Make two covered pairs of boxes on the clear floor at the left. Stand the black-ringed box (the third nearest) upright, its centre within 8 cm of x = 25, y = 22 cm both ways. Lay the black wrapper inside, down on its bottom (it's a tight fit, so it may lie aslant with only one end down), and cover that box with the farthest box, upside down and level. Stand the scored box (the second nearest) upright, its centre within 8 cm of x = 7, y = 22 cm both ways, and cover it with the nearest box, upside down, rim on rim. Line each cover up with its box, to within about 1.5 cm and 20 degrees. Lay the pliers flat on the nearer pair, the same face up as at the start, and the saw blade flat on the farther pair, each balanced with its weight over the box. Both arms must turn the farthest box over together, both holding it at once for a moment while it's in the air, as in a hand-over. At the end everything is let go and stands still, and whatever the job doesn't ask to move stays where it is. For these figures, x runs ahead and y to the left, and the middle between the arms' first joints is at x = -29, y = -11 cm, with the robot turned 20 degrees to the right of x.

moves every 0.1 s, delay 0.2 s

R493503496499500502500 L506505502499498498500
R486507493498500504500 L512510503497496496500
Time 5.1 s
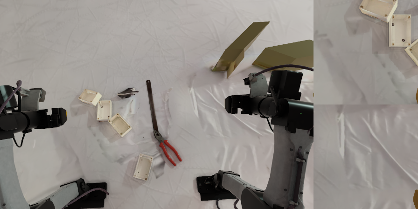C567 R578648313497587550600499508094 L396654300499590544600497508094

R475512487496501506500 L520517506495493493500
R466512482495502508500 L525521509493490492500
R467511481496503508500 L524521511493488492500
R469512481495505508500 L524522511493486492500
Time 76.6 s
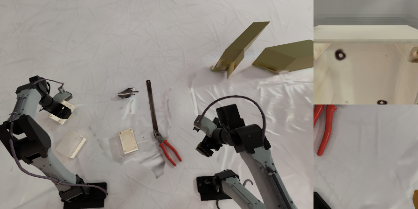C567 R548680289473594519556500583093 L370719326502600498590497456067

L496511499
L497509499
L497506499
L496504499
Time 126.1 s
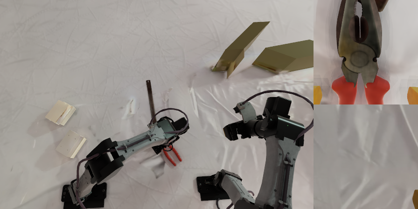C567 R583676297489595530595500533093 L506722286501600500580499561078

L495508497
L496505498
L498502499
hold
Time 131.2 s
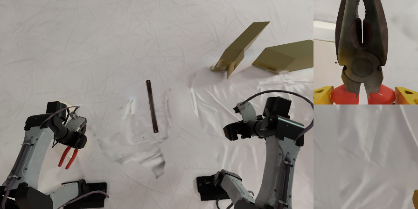C567 R583676297489595530595500533093 L403700284503600494595495470054

L476499513505512502490
L480502513505510502490
L485500510504507502490
L490503507502505502490
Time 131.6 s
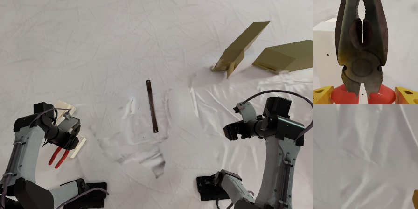C567 R583676297489595530595500533093 L395701285503600496592495460054

L492505505502503501490
L493506504
L493505504
L494504505
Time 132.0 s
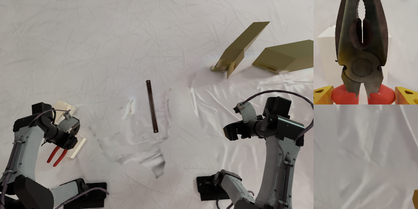C567 R583676297489595530595500533093 L393703286503600497590496456054

L494505505
L494505505
L494502505
L494499505
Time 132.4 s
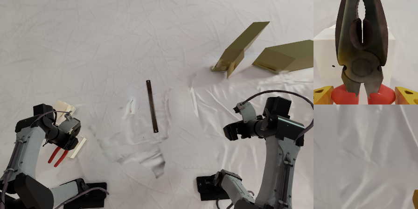C567 R583676297489595530595500533093 L393706286503600497590496456054

L494497505
L494497505
L494497506
L495497505
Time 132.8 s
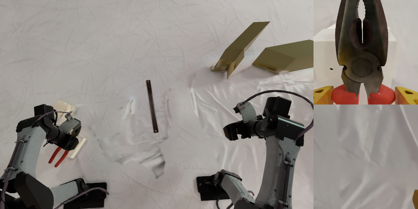C567 R583676297489595530595500533093 L392707286503600497590496456054

L497497505
L497496505
L498496505
L498496504
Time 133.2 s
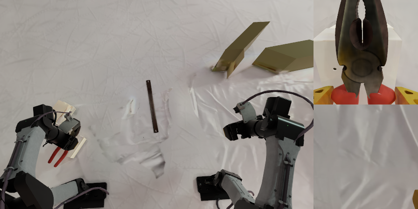C567 R583676297489595530595500533093 L392707286503600497589496455054

L498496504
L498497504
L499498502
hold
hold
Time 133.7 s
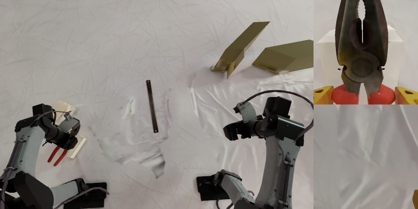C567 R583676297489595530595500533093 L391706287503600498589497455054

hold
L500500500500500501521
L500500500500500501521
L500500500500500500515
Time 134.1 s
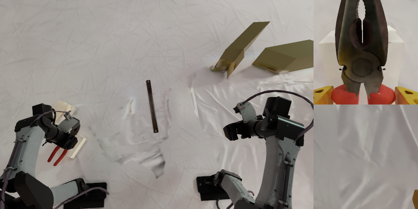C567 R583676297489595530595500533093 L391706287502600498589497455056

L501501499
L501501499
L501501498
L501495499
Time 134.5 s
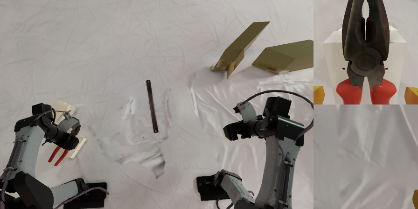C567 R583676297489595530595500533093 L391706288502600499589498455073

L501489499
L501476499
L501467498
L510458502501498501500
L519452504502497503500
L531466507503494504500
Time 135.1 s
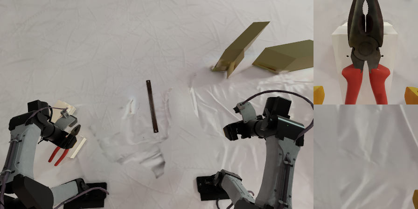C567 R583676297489595530595500533093 L391698288502600497589497455073

L538482508503491505500
L537494504501489504500
L536499502501487505500
L537500503502486505500
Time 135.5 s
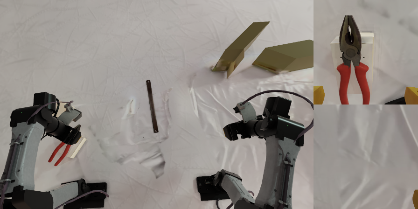C567 R583676297489595530595500533093 L401688291499600501590502456073

L536501503503486505500
L536503504504486504500
L536504506505485504500
L535505506504486504500
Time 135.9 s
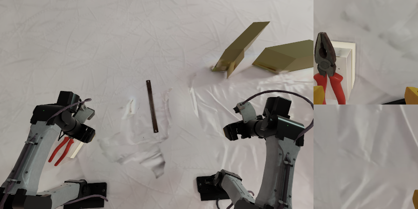C567 R583676297489595530595500533093 L413688292495600502592505461073

L536506507504486504476
L537506510505486504476
L535505510506486503489
L536505510506486503500
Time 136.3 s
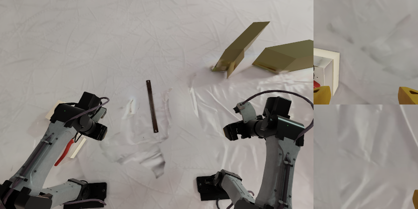C567 R583676297489595530595500533093 L428689294491599507595511470056

L537505509507486503500
L536505510507487502500
L536505509507487501500
L537505510508487501500
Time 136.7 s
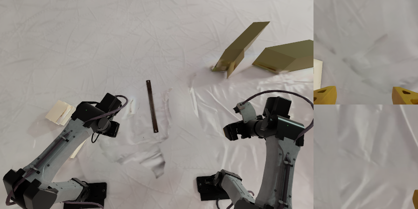C567 R583676297489595530595500533093 L441690297489599512597514479050

L536505510508488501500
L537506510508488500500
L537506510509488500500
L536506509508489499500
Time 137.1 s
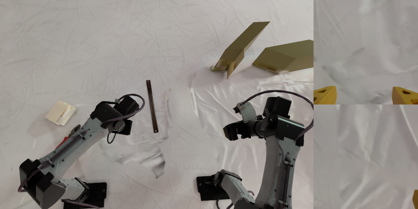C567 R583676297489595530595500533093 L455691300488598519598514489050

L537506509508489499500
L538506510509489498500
L537507510509489498500
L536507509508490497500
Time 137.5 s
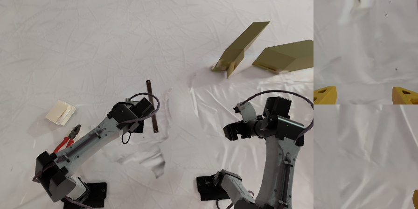C567 R583676297489595530595500533093 L468692303490596526599511498050

L533507509507490497500
L529506508507491497500
L524506506506493498500
L515506504504494499500
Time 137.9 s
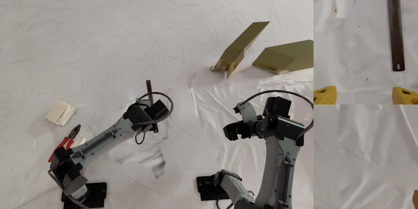C567 R583676297489595530595500533093 L481693306493594532600506507050

L513506504503495500500
L512506504503496500500
L512506503503497500500
L511507502503497501500
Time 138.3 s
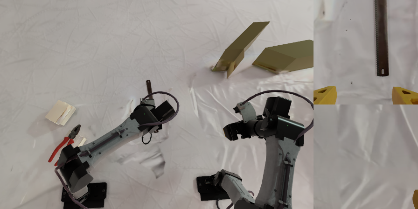C567 R583676297489595530595500533093 L486694307494593535599502512050

L510506503502498501500
L510507503502498501500
L510507502502498501500
L509507501502498501500
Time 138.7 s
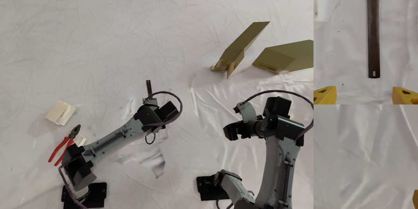C567 R583676297489595530595500533093 L490694308495593537599499514050

L506506501
L503506501
L502506501
L502506501
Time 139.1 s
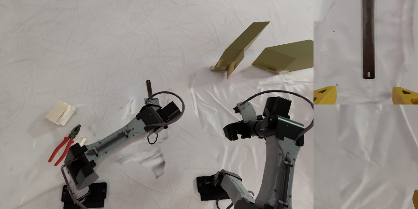C567 R583676297489595530595500533093 L492694309496592538599498515050

L502506501
L501505500
L501503500
hold
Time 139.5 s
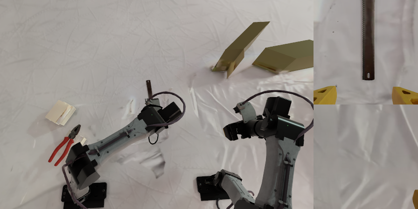C567 R583676297489595530595500533093 L492695309495592538599499516050

hold
hold
hold
hold
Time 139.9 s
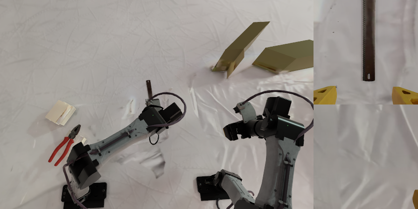C567 R583676297489595530595500533093 L492696309494592539599500516050

L499504507
L498508513
L496516524
L493521532
L490519531
L490520531
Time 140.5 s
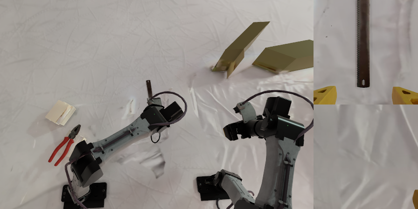C567 R583676297489595530595500533093 L494698311495591540599498516050

L493519532
L495517529498502500500
L493521529497502500500
L494522531497502500500
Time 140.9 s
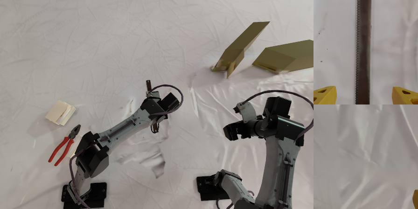C567 R583676297489595530595500533093 L492705324494591541598499517050

L494519528497503500500
L493522526497503500500
L495522522498503499500
L496520518498502499500
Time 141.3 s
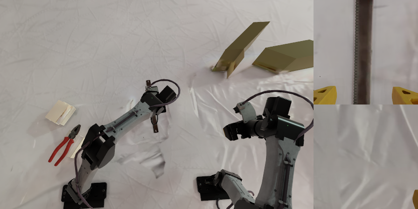C567 R583676297489595530595500533093 L490712334493591541598500518050

L495520513497502500500
L496517511497502500500
L496515509497502499500
L496510506498502499500
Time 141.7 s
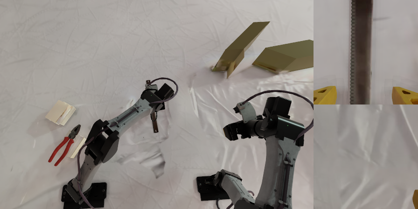C567 R583676297489595530595500533093 L490718340493591541599500517050

L496509505
L495510503497501500500
L494513502497501500500
L494513502497501500500
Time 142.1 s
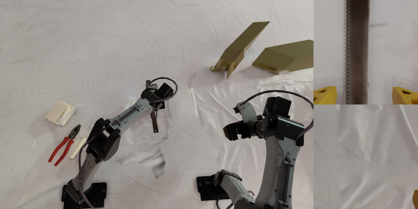C567 R583676297489595530595500533093 L490721342494591542599499516050

L494511503497501500500
L493514501496501500500
L493514502496501500500
L493511501496501500500
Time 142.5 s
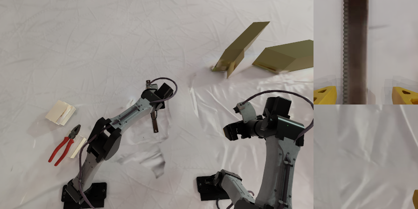C567 R583676297489595530595500533093 L490722343494591542599499516050

L494509500496501500500
L495507500497501500500
L495506500497501500500
L495505500497501500500
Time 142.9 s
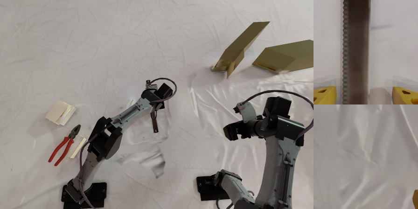C567 R583676297489595530595500533093 L490724343494591541599499517050

L495505500
L496505500
L497504499
L497503499
L497503498
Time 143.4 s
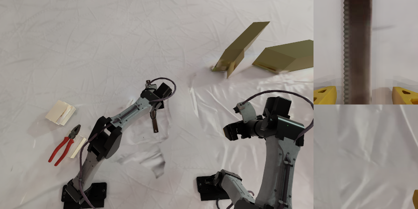C567 R583676297489595530595500533093 L489725344495591540599499516050

L497503498
L498503498
L497503498
L498503498
L498503499
L498503499
L498503498
L498503499
L498503499499500500460
L498503499499500500460
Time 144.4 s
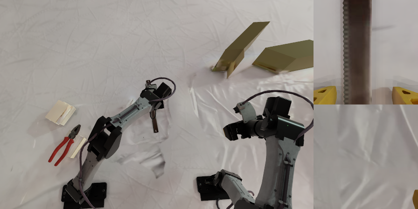C567 R583676297489595530595500533093 L489725344495592540599499515050

L497503498499500501478
L499503497499500501483
L500503497499500501483
L499502497500500501483
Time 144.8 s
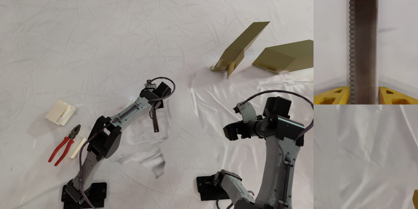C567 R583676297489595530595500533093 L489725344495592540599498516025

L500496497499501501490
L499490497498501501490
L497475498497504502490
L495462499496506501490
L485454503496508498490
L475448506498510496490
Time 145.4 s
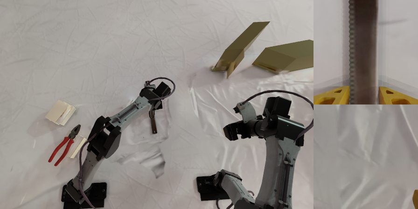C567 R583676297489595530595500533093 L486724341491593534599505514025

L467449504500510494490
L464451502501509494490
L470454502503509494490
L474458503505510493490
